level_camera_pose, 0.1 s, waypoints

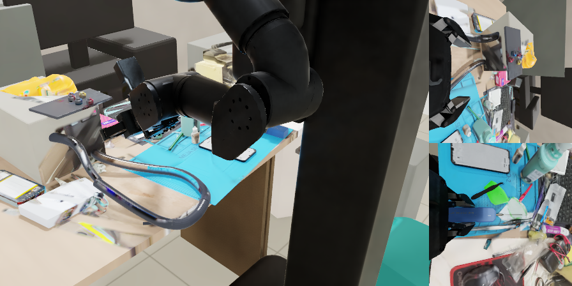R 161 604 1170, -28 94 20, 57 0 82, 37. L -218 493 918, -50 61 61, 77 0 64, 107. Camera 626, 0 50 87, 100 0 0
R540651542472594520557500582037 L446623480450561561577500564107

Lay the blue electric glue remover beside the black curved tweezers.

R540651542471594520557500582049
